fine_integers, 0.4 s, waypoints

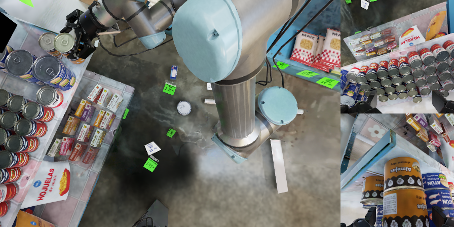R 644 -44 665, 43 77 -47, -87 50 1, 88. L 373 367 918, 47 1 -88, -1 100 0, 87. Camera 153 -4 1340, 11 -13 -99, -77 -64 0
64356,-4432,66531,-10601,18494,6467,8760,37269,36690,91770,-86,26470,65,8749

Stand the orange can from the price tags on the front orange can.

63539,-5763,67328,-10602,18489,6476,8760,37269,36689,91773,-85,26470,65,8760
